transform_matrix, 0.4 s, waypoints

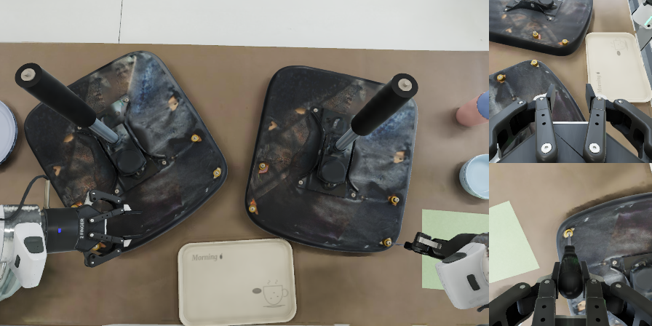R 382 -356 235, 0 0 -100, 38 93 0, 26. L 422 224 231, 5 -73 -68, -100 -7 0, 45. Camera 450 15 874, 15 -1 -99, 1 -100 1
right matrix: -0.926 0.378 0.002 0.382 0.378 0.926 0.002 -0.356 -0.001 0.003 -1.000 0.235; gripper: 0.026
left matrix: 0.045 -0.998 0.048 0.422 -0.683 -0.066 -0.727 0.224 0.729 0.000 -0.685 0.231; gripper: 0.045

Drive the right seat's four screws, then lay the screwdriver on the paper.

right matrix: -0.923 0.385 0.002 0.381 0.385 0.923 0.000 -0.356 -0.002 0.000 -1.000 0.236; gripper: 0.000
left matrix: 0.045 -0.998 0.047 0.422 -0.683 -0.065 -0.727 0.224 0.729 0.001 -0.685 0.231
